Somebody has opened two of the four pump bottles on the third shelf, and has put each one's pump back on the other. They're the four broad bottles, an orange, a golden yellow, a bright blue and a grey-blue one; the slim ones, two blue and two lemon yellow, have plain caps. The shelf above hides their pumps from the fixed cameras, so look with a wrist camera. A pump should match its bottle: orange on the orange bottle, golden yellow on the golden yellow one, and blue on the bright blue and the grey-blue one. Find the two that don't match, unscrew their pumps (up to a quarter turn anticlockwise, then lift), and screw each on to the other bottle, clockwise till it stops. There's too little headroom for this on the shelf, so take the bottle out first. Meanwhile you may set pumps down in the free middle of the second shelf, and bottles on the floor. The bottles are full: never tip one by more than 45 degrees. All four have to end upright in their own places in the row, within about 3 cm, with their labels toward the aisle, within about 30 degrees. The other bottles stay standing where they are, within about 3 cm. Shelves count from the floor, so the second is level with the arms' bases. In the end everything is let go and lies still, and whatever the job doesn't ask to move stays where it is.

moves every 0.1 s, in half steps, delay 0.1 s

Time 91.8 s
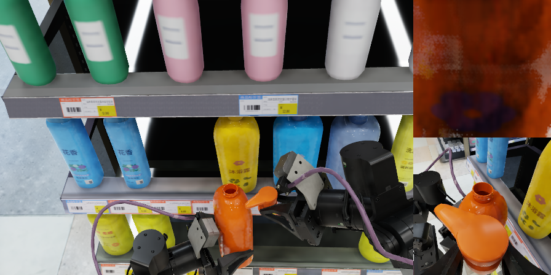C548 R511664357418542539544501590031 L501704364593501537537498407079

hold
L500494502
L500494502
L500494502
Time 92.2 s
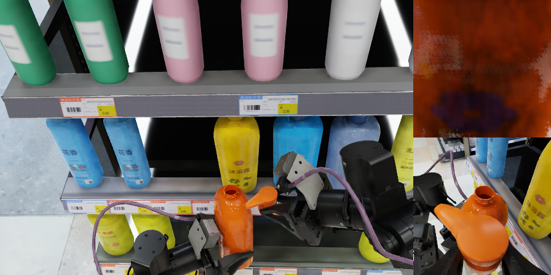C548 R511664357418542539544501590031 L501704364593501537537498407079

L500496500
L500496500
R494494504500496500490 L500496500
R489490509500492500490 L500496500
R471478520500480500490 L500496500
